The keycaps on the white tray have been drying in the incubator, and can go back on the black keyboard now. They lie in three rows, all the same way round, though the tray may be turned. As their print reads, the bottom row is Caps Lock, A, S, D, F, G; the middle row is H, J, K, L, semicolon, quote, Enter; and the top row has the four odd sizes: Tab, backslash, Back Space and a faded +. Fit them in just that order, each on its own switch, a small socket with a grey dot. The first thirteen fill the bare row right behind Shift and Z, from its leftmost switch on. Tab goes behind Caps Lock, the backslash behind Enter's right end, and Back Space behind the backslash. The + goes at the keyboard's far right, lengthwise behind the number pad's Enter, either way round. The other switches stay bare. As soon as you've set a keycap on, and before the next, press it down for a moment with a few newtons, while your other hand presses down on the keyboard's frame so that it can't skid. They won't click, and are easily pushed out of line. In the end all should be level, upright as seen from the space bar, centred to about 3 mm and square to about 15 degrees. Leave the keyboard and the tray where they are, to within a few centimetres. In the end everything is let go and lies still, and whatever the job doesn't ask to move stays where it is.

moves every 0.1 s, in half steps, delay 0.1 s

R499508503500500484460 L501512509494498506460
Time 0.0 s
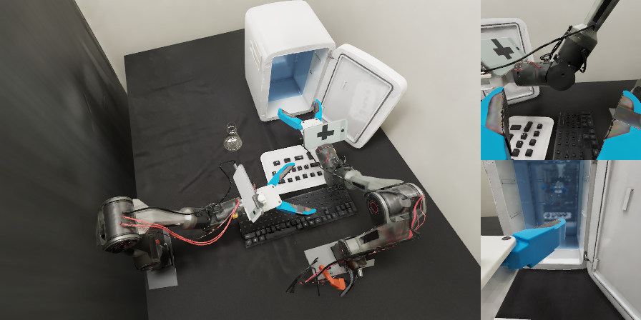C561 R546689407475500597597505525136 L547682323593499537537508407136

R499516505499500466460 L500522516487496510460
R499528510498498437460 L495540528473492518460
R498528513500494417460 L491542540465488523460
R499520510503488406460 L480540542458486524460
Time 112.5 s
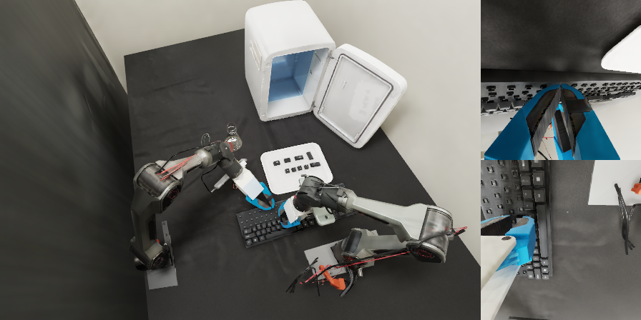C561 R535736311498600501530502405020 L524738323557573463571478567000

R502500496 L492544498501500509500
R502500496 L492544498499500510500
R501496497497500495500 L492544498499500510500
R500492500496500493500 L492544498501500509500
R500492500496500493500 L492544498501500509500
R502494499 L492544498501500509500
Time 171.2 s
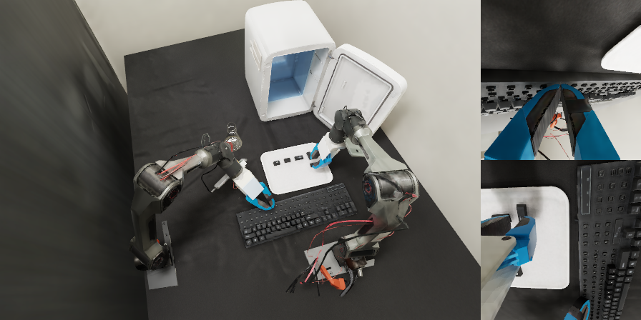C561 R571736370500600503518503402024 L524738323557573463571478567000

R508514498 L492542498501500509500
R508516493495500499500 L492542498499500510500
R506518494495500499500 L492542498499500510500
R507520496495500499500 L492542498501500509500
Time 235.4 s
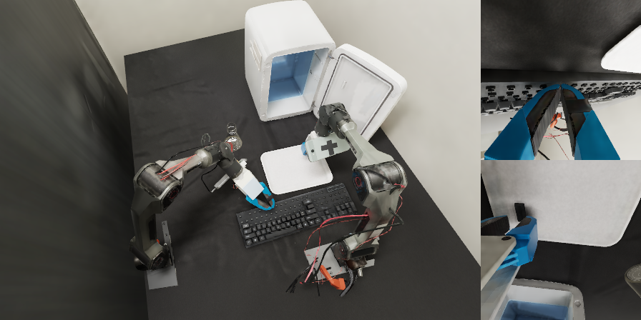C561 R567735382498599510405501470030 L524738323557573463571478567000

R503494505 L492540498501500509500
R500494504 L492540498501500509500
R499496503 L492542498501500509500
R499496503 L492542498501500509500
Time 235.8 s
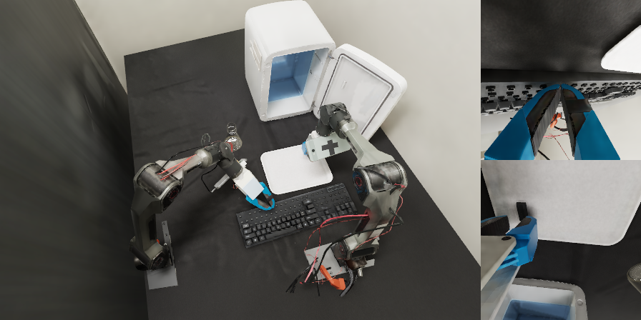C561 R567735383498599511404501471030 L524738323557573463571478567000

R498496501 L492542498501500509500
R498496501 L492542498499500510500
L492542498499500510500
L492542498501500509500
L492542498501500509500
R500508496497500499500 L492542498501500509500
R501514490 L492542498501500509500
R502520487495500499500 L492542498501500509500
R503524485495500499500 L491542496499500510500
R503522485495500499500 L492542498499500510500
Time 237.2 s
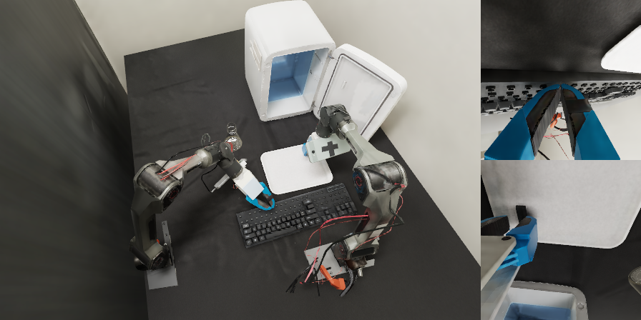C561 R568738381499600509404501471030 L524738323557573463571478567000

R502518487493500500500 L492542498501500509500
R500514488 L492542498501500509500
R501512490 L492542498499500510500
R500514488 L492542498499500510500
R500512488 L492542498501500509500
R501512490 L492544498501500509500
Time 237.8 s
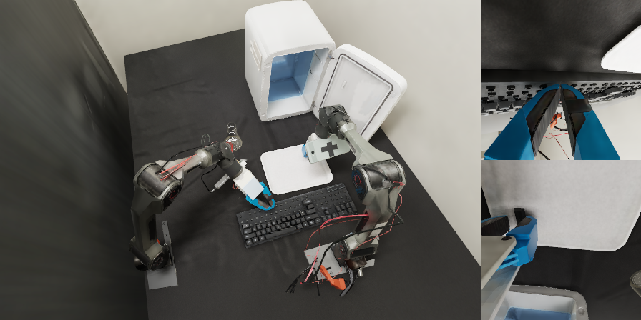C561 R568739381499600508404501472030 L524738323557573463571478567000

R500508493 L492544498501500509500
R501506495 L492544498501500509500
R501504495 L492544498499500510500
R501502495 L491544496499500510500
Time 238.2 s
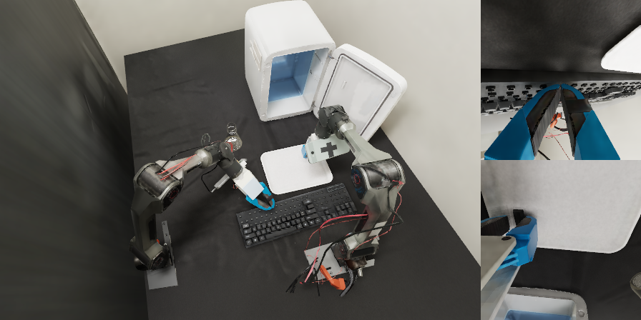C561 R568740381499600507404501472030 L524738323557573463571478567000

L492544498501500509500
L492544498501500509500
L492544498501500509500
L492544498499500510500
R500500500500500500478 L492544498499500510500
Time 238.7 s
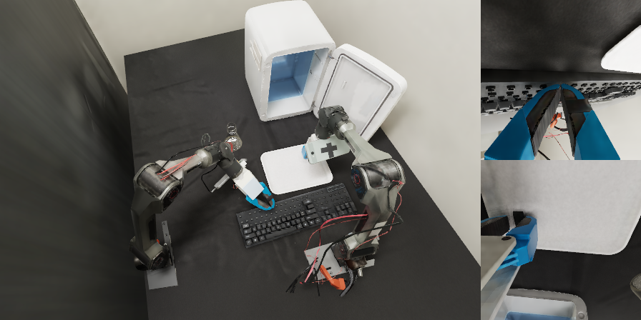C561 R568740380499600506404501472030 L524738323557573463571478567000

R500500500500500500478 L492544498501500509500
R500498500500500500490 L492544498501500509500
R500500500500500500495 L492544498501500509500
R498500501500500500495 L492544498499500510500
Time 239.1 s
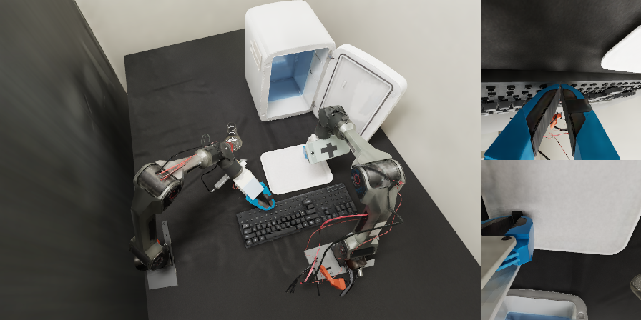C561 R568740380499600506404501472014 L524738323557573463571478567000

R499498503502500499495 L491544496499500510500
R499500503500500500504 L492544498501500509500
R498500501 L492544498501500509500
R498476501505500501500 L491544496501500509500
R500454500510500501500 L491544496499500510500
R513448479507500500500 L492544498499500510500
R527452459 L492544498501500509500
R553472420498498497500 L492544498501500509500
R570488394494498497500 L491544496501500509500
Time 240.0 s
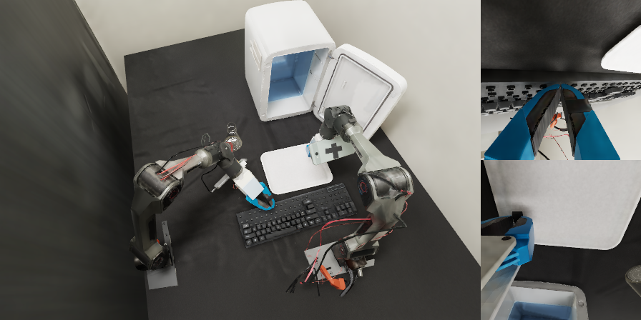C561 R571732374498600510404501472014 L524738323557573463571478567000

R580494379494496497500 L492544498501500509500
R582496378495496496500 L492544498499500510500
R582496378 L492544498499500510500
R580496379502496496500 L491544496501500509500
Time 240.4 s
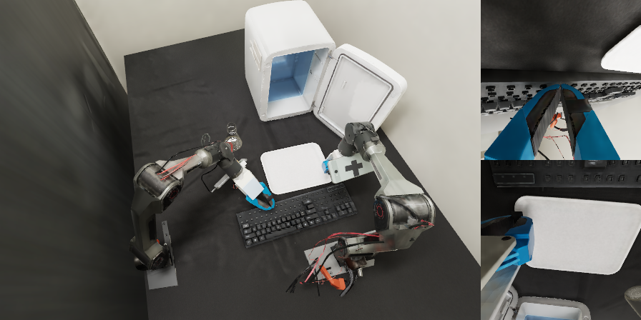C561 R585731354500600506404502472014 L524738323557573463571478567000

R571502392504496495500 L492544498501500509500
R563506406502496496500 L492544498501500509500
R545514434502496503500 L492544498499500510500
R530518457503496510500 L492544498499500510500
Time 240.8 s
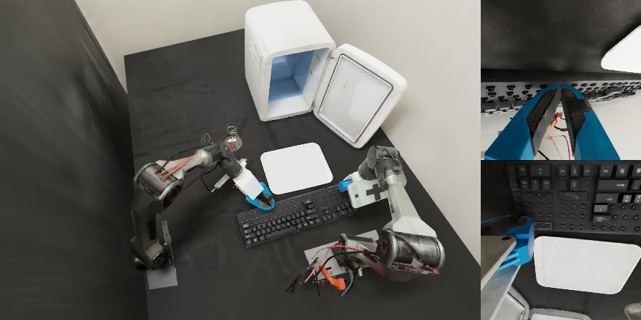C561 R597732336501600507404503472014 L524738323557573463571478567000

R512512481502496508500 L492544498501500509500
R502504496505496504500 L492544498501500509500
R500498507 L492544498501500509500
R501498509 L492544498499500510500
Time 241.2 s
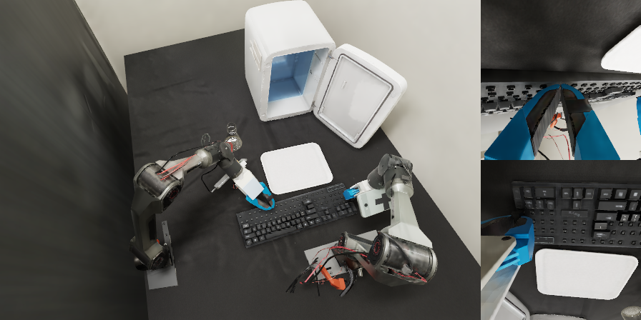C561 R598734333497600507404499471014 L524738323557573463571478567000

R501498509 L492544498499500510500
R502498508 L491544496501500509500
R501498506 L491544496501500509500
L492544498501500509500
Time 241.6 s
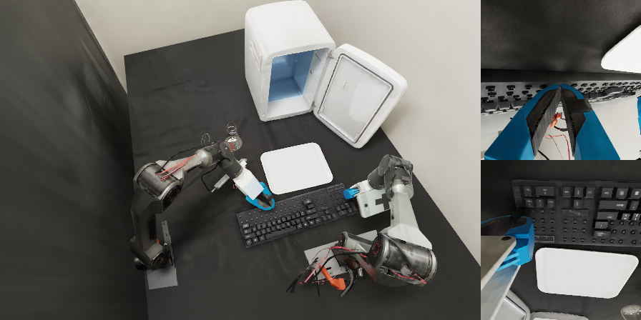C561 R598734334497600508405499470014 L524738323557573463571478567000

L492544498499500510500
L492544498499500510500
L492544498501500509500
L492544498501500509500
R499508498 L491544496501500509500
R500512496 L492544498499500510500
R500516496 L492544498499500510500
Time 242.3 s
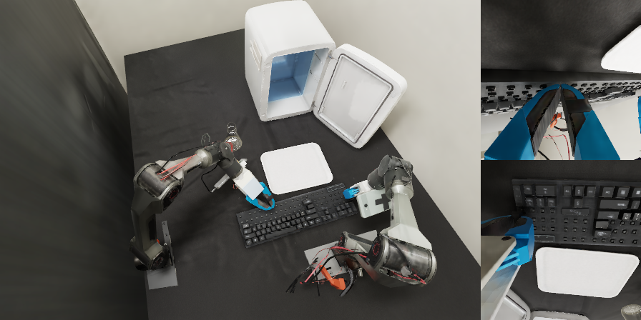C561 R598734333497600509405500470014 L524738323557573463571478567000

R499514498 L492544498501500509500
R499514498 L491544496501500509500
R499516498498500501500 L492544498501500509500
R499514498 L492544498499500510500
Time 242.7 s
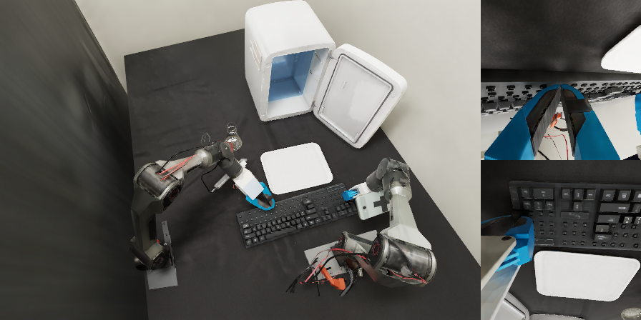C561 R598737333497600509405500470014 L524738323557573463571478567000

R500508500 L492544498499500510500
R502506499 L492544498501500509500
R501504497 L491544496501500509500
R499504498 L492544498501500509500
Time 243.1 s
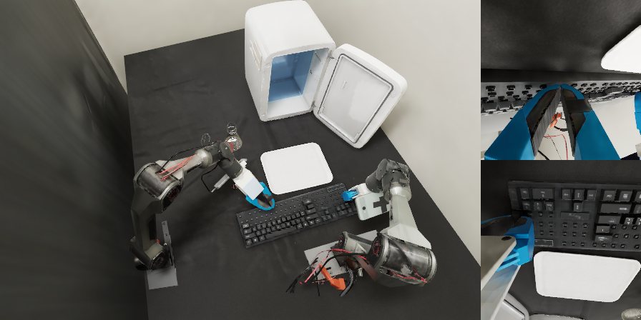C561 R598737333497600509405500470014 L524738323557573463571478567000

R499506498 L492544498499500510500
R499504498 L492544498499500510500
L492542498501500509500
L492542498501500509500
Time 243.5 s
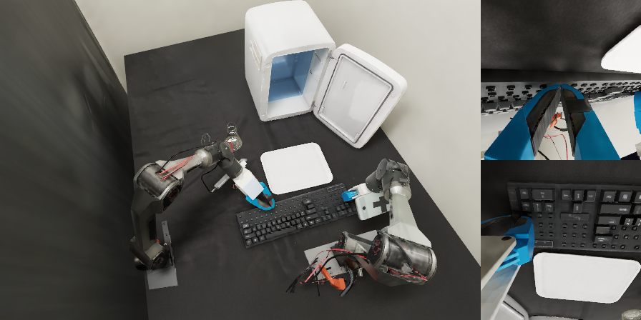C561 R598738333496600508405499470014 L524738323557573463571478567000

L492544498501500509500
R500500500500500500514 L492544498501500509500
R500500500500500500506 L492542498501500509500
L491544496499500510500
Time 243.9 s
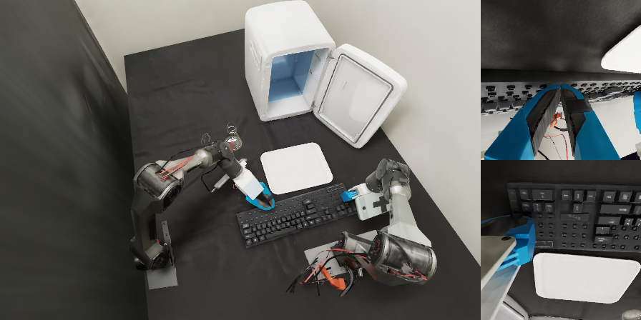C561 R598738333496600508405499470022 L524738323557573463571478567000

L491542496499500510500
L492544498501500509500
L492544498501500509500
L491544496501500509500
R500488500 L492544498499500510500
R500478500 L492544498499500510500
R500480500 L492542498501500509500
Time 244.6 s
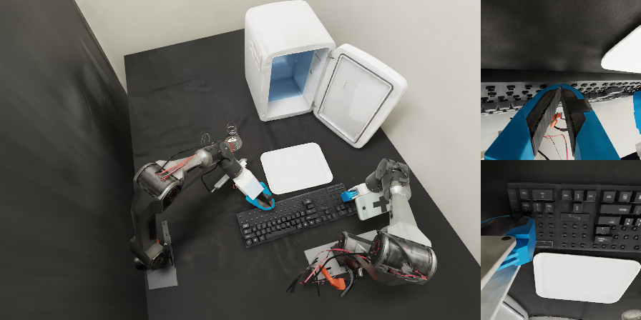C561 R598737333496600508405499470020 L524738323557573463571478567000

R501484502 L492542498501500509500
R501488502 L492542498501500509500
R501488502 L492544498501500509500
R502488503 L491544496501500509500
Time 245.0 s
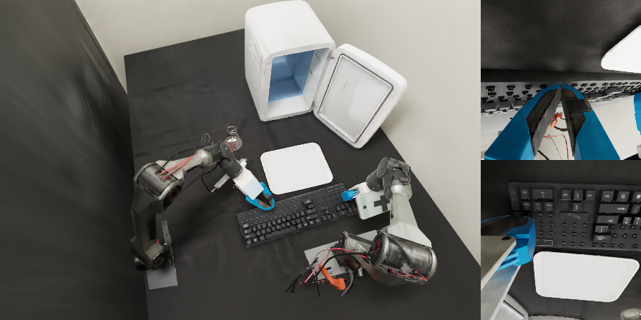C561 R598737333496600507405498470020 L524738323557573463571478567000

R502490503 L491544496499500510500
R502492503 L492544498499500510500
R501494502 L492544498501500509500
L491544496501500509500
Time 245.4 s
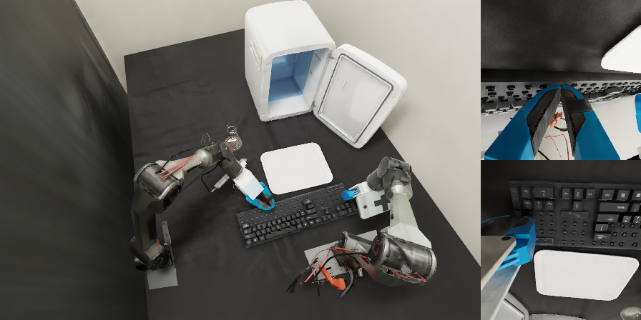C561 R598735333496600508405499470020 L524738323557573463571478567000

L492544498501500509500
L491544496499500510500
L492544498501500509500
R500502500496500498486 L492544498501500509500
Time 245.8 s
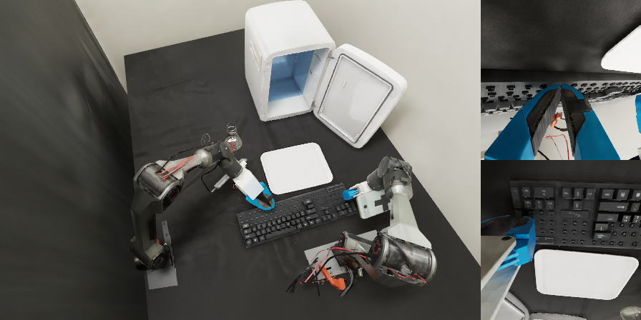C561 R598735333496600508405499470020 L524738323557573463571478567000

R499502498494500497486 L492544498501500509500
R499508498495502499500 L492544498499500510500
R501518495 L492544498501500509500
R502518496 L492544498501500509500
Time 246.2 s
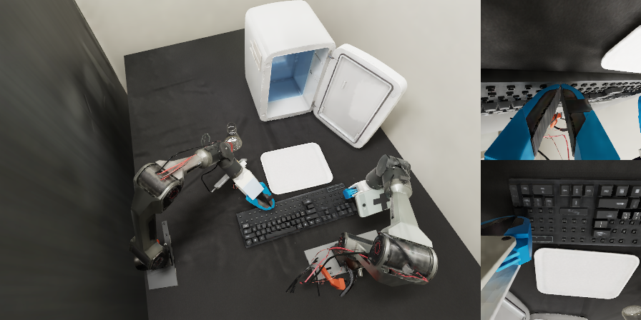C561 R597735334497600507404499471003 L524738323557573463571478567000

R503522494 L492544498501500509500
R503526494 L492544498499500510500
R503524494 L492544498499500510500
R501518495 L492544498501500509500
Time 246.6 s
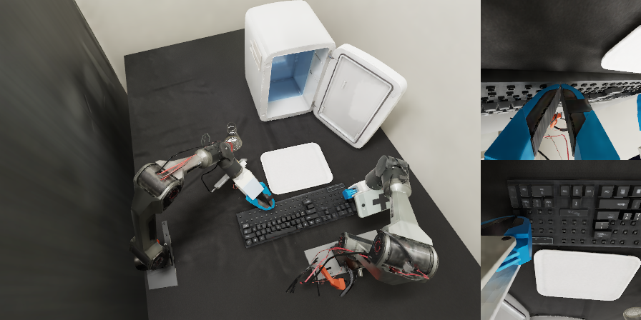C561 R597737334496600507404499472003 L524738323557573463571478567000

R501514495 L492544498501500509500
R500512493 L492544498501500509500
R502514492 L492544498499500510500
R502514492 L492544498501500509500
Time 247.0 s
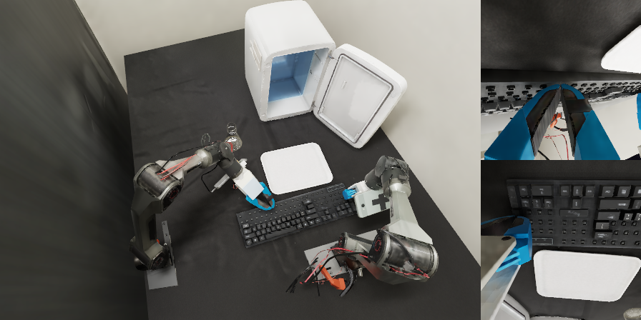C561 R597737334497600507404499472003 L524738323557573463571478567000

R501510495 L492544498501500509500
R501510495 L492544498501500509500
R501508495 L491544496499500510500
R501508495 L491544496499500510500
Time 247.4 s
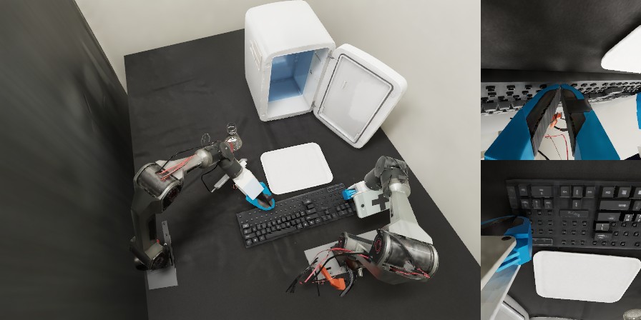C561 R597737334497600507404499471003 L524738323557573463571478567000

R501508495 L492544498501500509500
R508486509503500498500 L494528497500500507500
R512466525509500495500 L495512496500500507500
R502430536519500496500 L495496496498500508500
R491396544531502498500 L496482498500500507500
R445398513541502506500 L498474508503500505500
R405414479545504518500 L498466517505498501500
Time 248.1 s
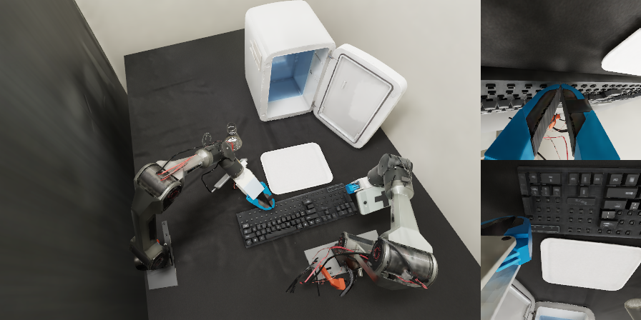C561 R598726339500598521404506472003 L524737323556575463571481568000

R375444457545502525500 L501458522507498500500
R406472462528502521500 L501466518506500499500
R448486482514500513500 L499476510
R478488499507500508500 L498484504
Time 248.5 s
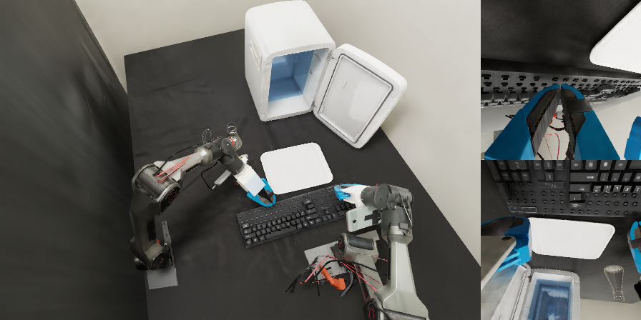C561 R583719333492592539404503473003 L525734325556575465570479568000

R489490502 L497488502
R490490503 L498488504
R492490502 L498488504
R494492501 L498488504
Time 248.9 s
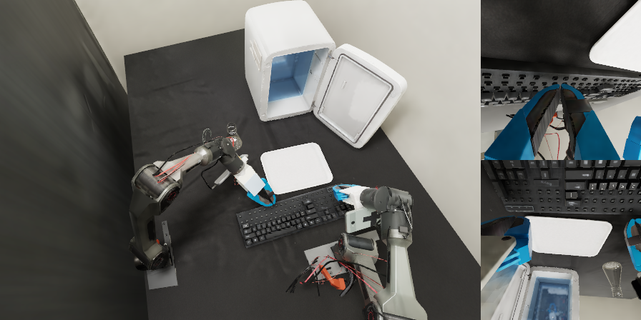C561 R582719333491591540404502473003 L525733325556575465570479568000

R496494500 L499492503
R497496499
hold
hold
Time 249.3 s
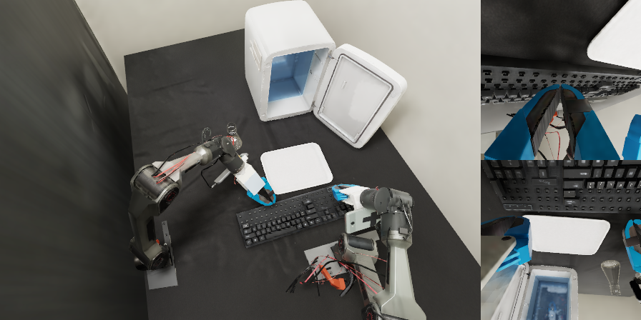C561 R581719333490591540404501473003 L525732326556575465571479567000

hold
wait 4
R494492513503498498540 L500492507503498501540
R488484523510494497540 L501484513504496500540
R472486519507488496532 L502476520504496500538
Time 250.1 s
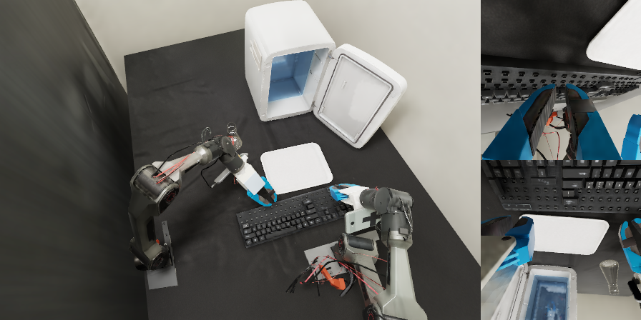C561 R579718334488591541404501471036 L524731326556576466570478568031

R461492509503482494513 L501474522504494500519
R452494500501480495500 L501474522504494500506
R450496497501480495500 L500476521504496500500
R448492498504480495500 L500476521505496497500
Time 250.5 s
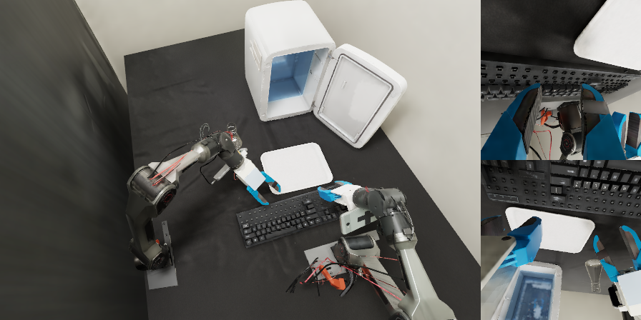C561 R571717333485591540409503459048 L525727330557576470568476569049

R448490498504480495500 L500476521505496497500
R460490503505486497500 L500474521506496499500
R473492506505492497500 L500474521504496500500
R489496509 L501482513
